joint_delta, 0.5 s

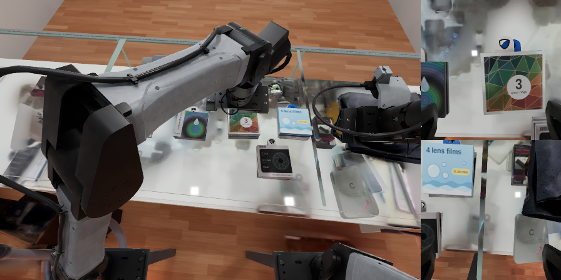R joints -18 76 62 -56 -6 -17, 283 -323 161, 36 0 -93, 0 -100 0, 98. L joints -43 126 112 -62 -12 -39, 380 -57 116, 33 -2 -94, -4 -100 0, 98. Camera 52 2 559, 46 1 -89, 2 -100 0

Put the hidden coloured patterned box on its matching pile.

R501512515494495498501 L474589519573481461500
